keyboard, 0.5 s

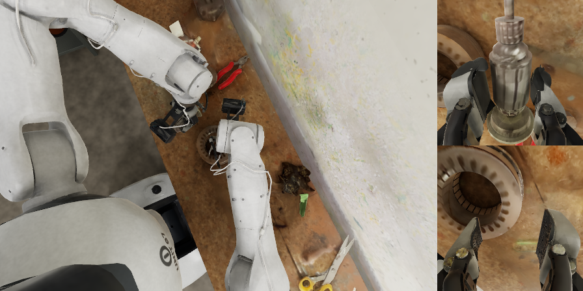R 47 797 163, -1 98 18, 99 2 -10, 59. L -118 786 229, -19 96 -21, -74 0 67, 39. Camera 909, 0 98 19, 100 0 0

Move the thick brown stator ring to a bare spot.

R> a1 f14 w2 q1 x1 L> x39
